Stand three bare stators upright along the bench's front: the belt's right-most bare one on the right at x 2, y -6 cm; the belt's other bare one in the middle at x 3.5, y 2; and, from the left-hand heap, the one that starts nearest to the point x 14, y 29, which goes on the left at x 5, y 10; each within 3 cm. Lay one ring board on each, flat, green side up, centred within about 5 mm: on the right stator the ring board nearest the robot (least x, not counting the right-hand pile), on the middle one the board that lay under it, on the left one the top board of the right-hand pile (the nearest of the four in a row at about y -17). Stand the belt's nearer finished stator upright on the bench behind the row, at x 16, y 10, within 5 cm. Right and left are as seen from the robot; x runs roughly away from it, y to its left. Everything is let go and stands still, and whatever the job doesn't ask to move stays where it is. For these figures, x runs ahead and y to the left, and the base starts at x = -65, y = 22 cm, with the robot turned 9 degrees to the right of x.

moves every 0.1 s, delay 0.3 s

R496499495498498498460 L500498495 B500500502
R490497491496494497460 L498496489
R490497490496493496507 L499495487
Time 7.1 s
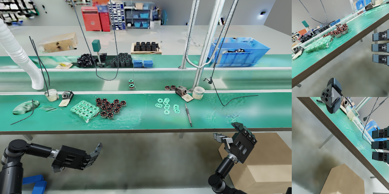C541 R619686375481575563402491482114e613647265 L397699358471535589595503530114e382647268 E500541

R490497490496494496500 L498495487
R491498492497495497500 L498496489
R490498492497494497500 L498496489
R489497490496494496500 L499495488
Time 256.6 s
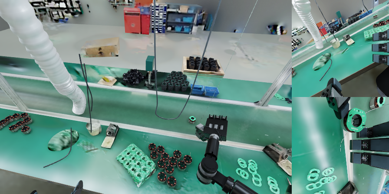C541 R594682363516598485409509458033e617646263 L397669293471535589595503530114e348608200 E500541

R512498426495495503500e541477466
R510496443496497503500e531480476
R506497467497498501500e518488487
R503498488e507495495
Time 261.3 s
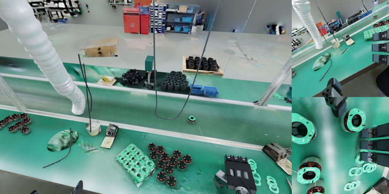C541 R601699314513597481415501448071e643637239 L397669293471535589595503530114e348608200 E500541

R500497500
R500494500
R500493500
R500493500
R500490500
R500487500
R500486501
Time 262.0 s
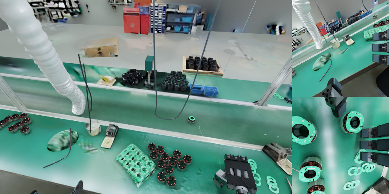C541 R601697314513597481415501448071e643637239 L397669293471535589595503530114e348608200 E500541

R500486501
R500486500
R500488500
R500488500
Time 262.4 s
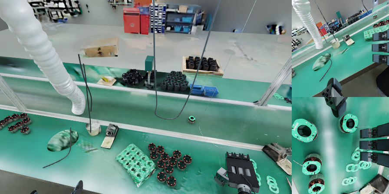C541 R600691315513597481415501447071e644636239 L397669293471535589595503530114e348608200 E500541

R500487500
R500486500
R500486500
R501486500
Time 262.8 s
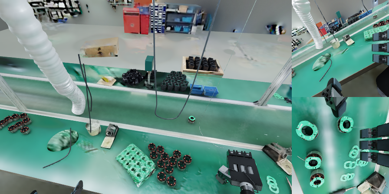C541 R600686315513597481415501447071e645636239 L397669293471535589595503530114e348608200 E500541

R501489500
R500489500
R500487500
R500486500
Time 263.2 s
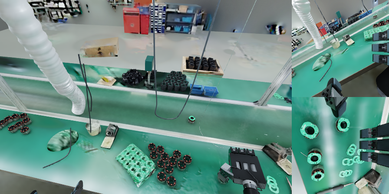C541 R601680315513597481415501447071e645635238 L397669293471535589595503530114e348608200 E500541

R500486500
R500486501
R500488500
R500494500
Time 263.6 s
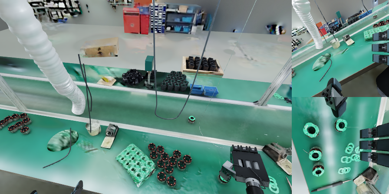C541 R601675315513597481415501447071e646635238 L397669293471535589595503530114e348608200 E500541

hold
hold
hold
hold
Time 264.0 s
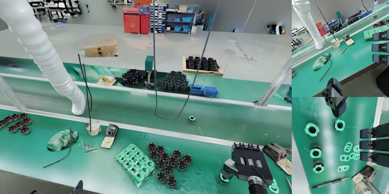C541 R601671315513597481415501447071e645635238 L397669293471535589595503530114e348608200 E500541

hold
hold
hold
hold
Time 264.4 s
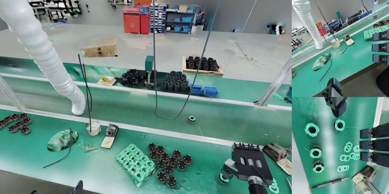C541 R601671315513597481415501447071e645635238 L397669293471535589595503530114e348608200 E500541

hold
hold
hold
hold
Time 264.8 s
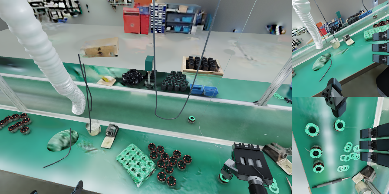C541 R601671315513597481415501447071e645635238 L397669293471535589595503530114e348608200 E500541

hold
hold
hold
hold
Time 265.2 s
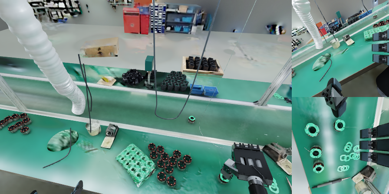C541 R601671315513597481415501447071e645635238 L397669293471535589595503530114e348608200 E500541

done
